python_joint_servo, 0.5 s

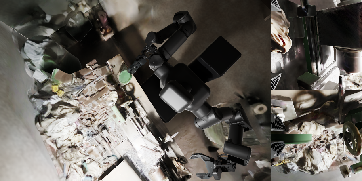R joints 96 -2 -34 -131 41 -36 -23, 115 -353 116, 95 3 -30, 29 -39 87, 21. L joints 42 28 82 -150 40 67 -61, 264 428 230, 74 -33 -58, -39 -92 2, 108. Camera 282 -90 1292, -9 -10 -99, -74 67 0
right.servo_j([1.670, -0.029, -0.593, -2.293, 0.717, -0.636, -0.399])
right.gripper.move(0.021)
left.servo_j([0.740, 0.490, 1.431, -2.615, 0.698, 1.177, -1.069])
left.gripper.move(0.108)

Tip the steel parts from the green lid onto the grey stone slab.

right.servo_j([1.709, -0.018, -0.534, -2.365, 0.814, -0.547, -0.450])
right.gripper.move(0.000)
